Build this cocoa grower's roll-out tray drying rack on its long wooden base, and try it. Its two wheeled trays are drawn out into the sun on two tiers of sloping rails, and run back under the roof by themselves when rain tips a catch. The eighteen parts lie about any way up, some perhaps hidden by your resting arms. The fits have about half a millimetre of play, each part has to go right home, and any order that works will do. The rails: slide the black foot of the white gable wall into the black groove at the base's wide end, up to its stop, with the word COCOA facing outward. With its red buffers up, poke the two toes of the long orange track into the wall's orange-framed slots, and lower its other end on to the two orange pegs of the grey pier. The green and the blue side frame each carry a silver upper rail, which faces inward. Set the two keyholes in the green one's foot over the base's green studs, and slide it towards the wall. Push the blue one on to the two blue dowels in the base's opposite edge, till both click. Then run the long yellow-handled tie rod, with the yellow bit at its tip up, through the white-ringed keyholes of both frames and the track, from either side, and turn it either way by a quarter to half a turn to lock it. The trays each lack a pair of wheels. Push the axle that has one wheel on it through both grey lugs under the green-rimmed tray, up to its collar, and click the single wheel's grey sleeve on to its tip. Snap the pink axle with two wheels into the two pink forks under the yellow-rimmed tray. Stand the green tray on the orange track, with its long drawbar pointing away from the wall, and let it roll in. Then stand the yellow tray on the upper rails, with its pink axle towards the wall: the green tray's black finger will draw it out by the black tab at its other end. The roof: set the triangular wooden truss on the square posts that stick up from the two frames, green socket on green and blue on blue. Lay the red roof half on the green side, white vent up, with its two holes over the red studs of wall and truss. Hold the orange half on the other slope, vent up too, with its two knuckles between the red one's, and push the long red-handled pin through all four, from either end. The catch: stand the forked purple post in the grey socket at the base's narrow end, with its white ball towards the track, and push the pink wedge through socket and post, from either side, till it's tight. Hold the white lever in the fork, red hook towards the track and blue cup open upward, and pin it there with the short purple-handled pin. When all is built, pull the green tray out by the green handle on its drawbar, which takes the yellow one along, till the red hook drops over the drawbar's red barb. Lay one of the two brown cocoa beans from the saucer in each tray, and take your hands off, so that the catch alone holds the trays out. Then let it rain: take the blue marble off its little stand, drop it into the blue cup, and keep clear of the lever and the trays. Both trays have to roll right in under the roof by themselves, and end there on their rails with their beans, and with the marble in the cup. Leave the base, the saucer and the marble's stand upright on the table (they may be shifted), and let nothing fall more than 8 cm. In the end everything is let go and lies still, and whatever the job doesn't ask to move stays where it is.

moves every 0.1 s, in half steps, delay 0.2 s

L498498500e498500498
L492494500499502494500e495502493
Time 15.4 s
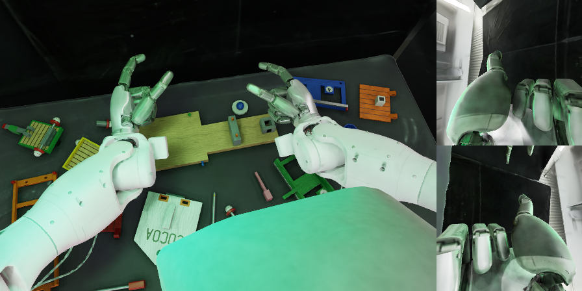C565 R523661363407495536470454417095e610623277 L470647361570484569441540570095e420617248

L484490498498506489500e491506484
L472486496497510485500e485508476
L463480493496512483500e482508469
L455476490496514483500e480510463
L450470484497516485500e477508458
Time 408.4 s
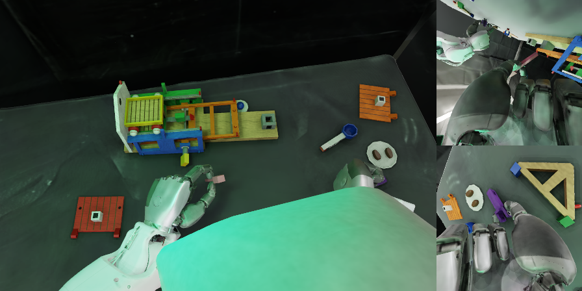C565 R591697313571566524532500405029e605652210 L498676312572546552464460584003e417634219

R500500500500500500480
R500500500500500500486
R500500500500500500486
R500500500500500500486
hold
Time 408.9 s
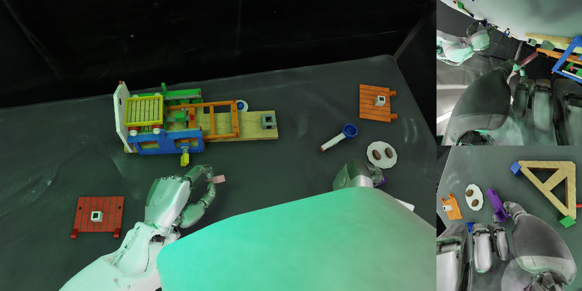C565 R590697313571566524532501405025e605653209 L498676312572546552464460584003e417634219

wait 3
R500488500
R500476500
R502482500
R502482500
R500474500
R502482500
R502492500
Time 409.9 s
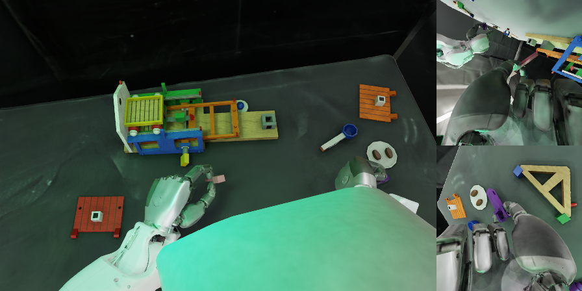C565 R590692313571566524532501405025e606652210 L498676312572546552464460584003e417634219

R500494500
R500496500
hold
hold
hold
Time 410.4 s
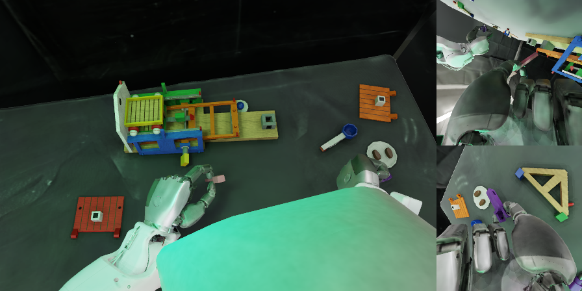C565 R590690313571566525532501405025e607652211 L498676312572546552464460584003e417634219

R507490506501500496490
R514482511504500493490
R515480516506502491490
R515480516506502491490
R510486510504500493490
R506486510505498489490
R507482514504496481490
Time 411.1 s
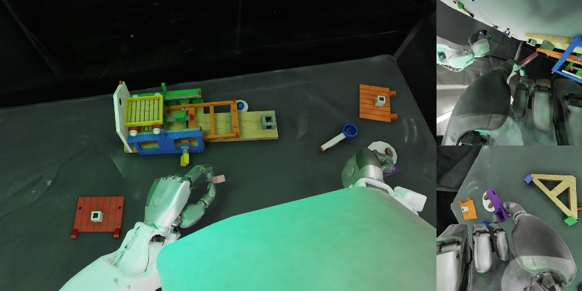C565 R593686316575560526531502405025e609651213 L498676312572546552464460584003e417634219

R509478516505496477490e526490529
R506484512504496484490e520492521
R503484513504494482490
R503480515505492477490
R503482513505494479490
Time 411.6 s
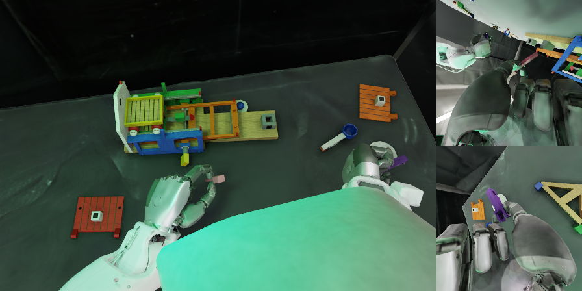C565 R595682320583546531535500406025e613650218 L498676312572546552464460584003e417634219

R501482513503494476490
R501478515505492470490
R501482513505494479490
R499484512505492479490e495504503
R499480514505490470490e493506503
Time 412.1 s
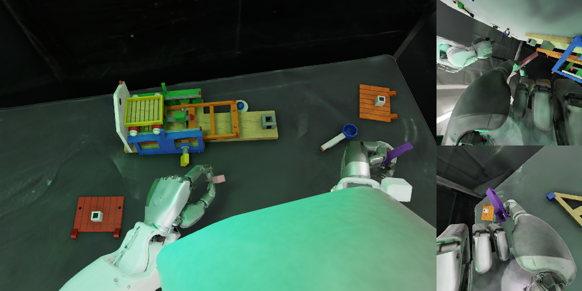C565 R595677323589525538541496409025e616648224 L498676312572546552464460584003e417634219

R496490507503494480490
R496486509505494479490
R497478514505490468490
R498486508503494480490e488508491
R498488508503494480490e481514483
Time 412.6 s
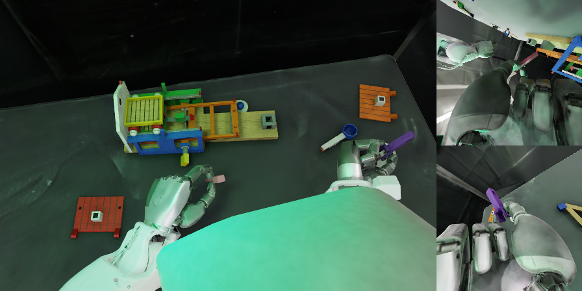C565 R595672326589502545545490411025e616648225 L498676312572546552464460584003e417634219

R494486509505490470490
R493482513506488464490
R494480515506488464490
R493480515506490464490e486508489
R493480513506490464490e480514481
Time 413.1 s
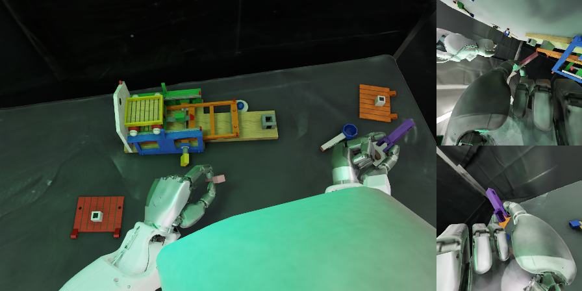C565 R594668329582477552549481415025e615648226 L498676312572546552464460584003e417634219

R490486510506490466490
R491484510506488464490
R491484512506488464490e492504490
R489484512506488464490e483510484
R488490509506490466490
